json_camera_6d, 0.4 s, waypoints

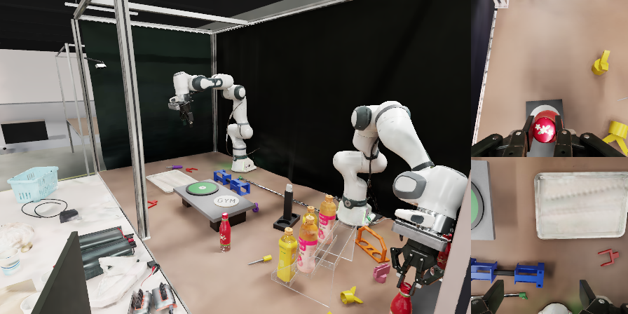R -328 -214 1825, 10 91 39, -61 -25 75, 87. L 479 364 740, -35 94 3, -59 -24 77, 28. Camera 755, 0 -96 -28
{"right": {"position": [-0.328, -0.214, 1.825], "rotation": [-0.782, 0.316, -0.536, -0.614, -0.252, 0.748], "gripper": 0.087}, "left": {"position": [0.479, 0.364, 0.740], "rotation": [-0.728, -0.256, -0.636, -0.588, -0.244, 0.771], "gripper": 0.028}}

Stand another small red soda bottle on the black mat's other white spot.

{"right": {"position": [-0.328, -0.214, 1.825], "rotation": [-0.782, 0.316, -0.536, -0.614, -0.252, 0.748], "gripper": 0.087}, "left": {"position": [0.481, 0.385, 0.734], "rotation": [-0.732, -0.247, -0.634, -0.592, -0.228, 0.773], "gripper": 0.000}}
